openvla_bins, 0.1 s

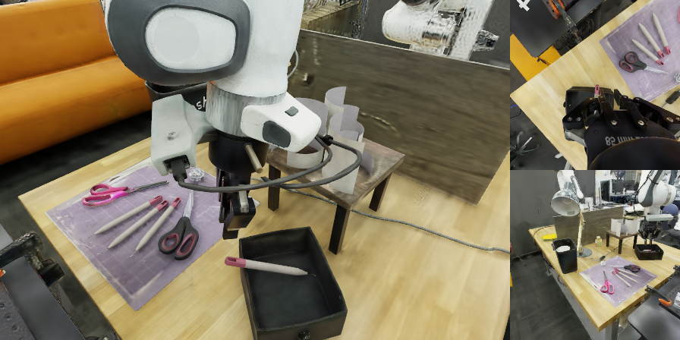R -40 79 459, -15 82 56, -24 -58 78, 28. Camera 486, -1 -79 -61

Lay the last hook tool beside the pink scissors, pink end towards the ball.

137 132 126 129 129 130 80
